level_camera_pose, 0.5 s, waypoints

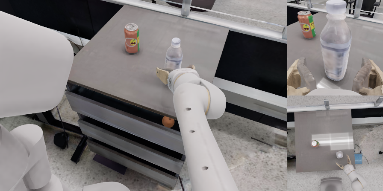R 112 535 556, -10 43 90, 99 0 11, 104. Camera 641, 0 78 63, 100 0 0
R528634389490543590599500511104

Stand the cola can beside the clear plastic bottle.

R529628384491542590599500511104
